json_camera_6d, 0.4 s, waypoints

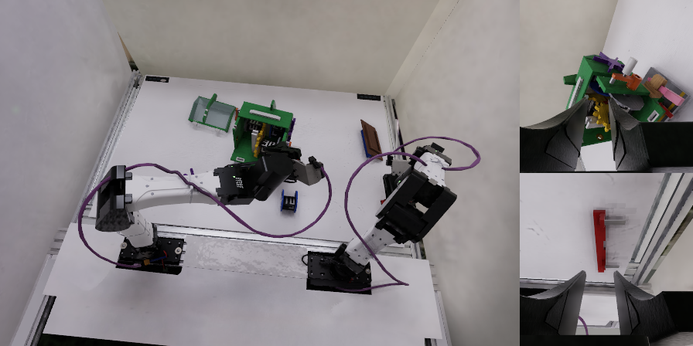R 452 113 922, -3 46 88, 100 2 2, 36. L 72 -69 765, 55 -56 62, 25 82 51, 28. Camera 922, 2 -47 -88
{"right": {"position": [0.452, 0.113, 0.922], "rotation": [0.005, -0.885, 0.465, 1.000, 0.017, 0.022], "gripper": 0.036}, "left": {"position": [0.072, -0.069, 0.765], "rotation": [0.796, 0.121, -0.593, 0.254, 0.823, 0.508], "gripper": 0.028}}

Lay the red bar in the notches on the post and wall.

{"right": {"position": [0.450, 0.121, 0.940], "rotation": [-0.004, -0.884, 0.468, 1.000, 0.007, 0.022], "gripper": 0.036}, "left": {"position": [0.072, -0.069, 0.766], "rotation": [0.796, 0.122, -0.593, 0.252, 0.824, 0.508], "gripper": 0.028}}
